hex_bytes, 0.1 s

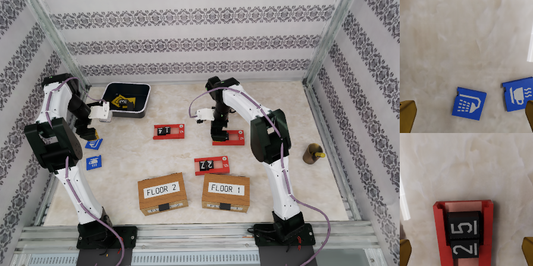R 47 822 573, -13 99 0, 3 1 100, 89. L -428 769 555, 21 98 2, 4 1 -100, 89. Camera 893, -2 83 56, 100 3 0

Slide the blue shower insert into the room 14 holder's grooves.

8198117FC7F584680801379E8018058017D780B095
